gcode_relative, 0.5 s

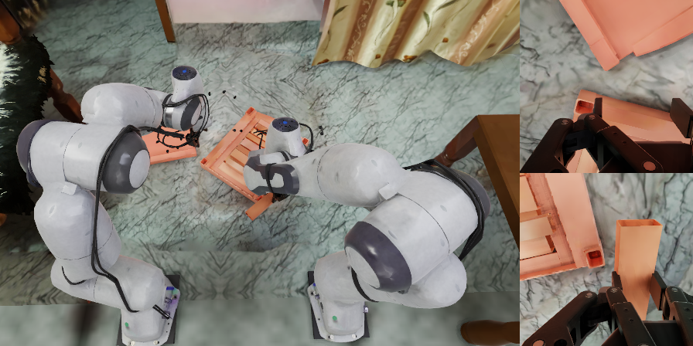R 293 -96 116, -15 7 -99, -75 -66 7, 32. L 541 157 107, 2 2 -100, 93 -36 1, 70. Camera -129 -30 1114, 46 -3 -89, -3 -100 2

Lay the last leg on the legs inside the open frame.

T1 G91 G1 X29.2 Y25.1 Z0.0 A0.7 B-0.7 C-14.3 S0.3
T2 G91 G1 X38.5 Y47.1 Z-0.5 A0.1 B0.3 C6.3 S69.9
